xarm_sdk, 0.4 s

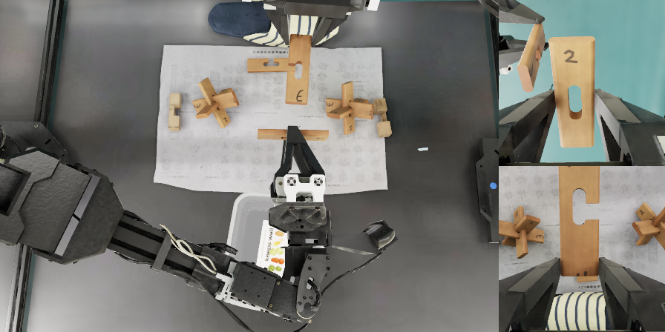R 143 -32 284, -36 2 -93, 6 100 0, 27. L 20 -28 231, 100 3 1, 1 5 -100, 27. Camera -141 14 790, 22 3 -98, 3 -100 -2
right.set_servo_cartesian([142.8, -32.2, 283.8, 179.8, -21.2, 176.5])
right.set_gripper_position(380)
left.set_servo_cartesian([19.9, -28.0, 231.2, -89.5, 2.8, -88.3])
left.set_gripper_position(378)

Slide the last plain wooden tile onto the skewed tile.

right.set_servo_cartesian([142.7, -32.5, 283.8, 179.9, -21.2, 176.5])
right.set_gripper_position(0)
left.set_servo_cartesian([30.3, -29.2, 226.6, -80.5, 1.6, -86.3])
left.set_gripper_position(0)
